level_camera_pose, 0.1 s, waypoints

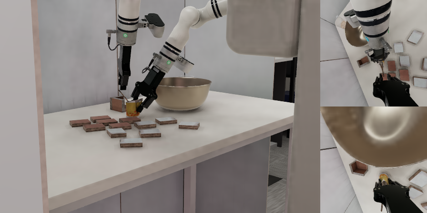R -72 284 1373, -53 85 -1, 61 37 -70, 33. L -115 206 1323, -13 93 35, 24 37 -89, 26. Camera 326, 0 21 98, 100 0 0
R482571593447585499561537430033 L471551581487593535524537411026

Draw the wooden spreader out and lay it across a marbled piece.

R482571593447585499560536429026 L471556583488593534529537412026
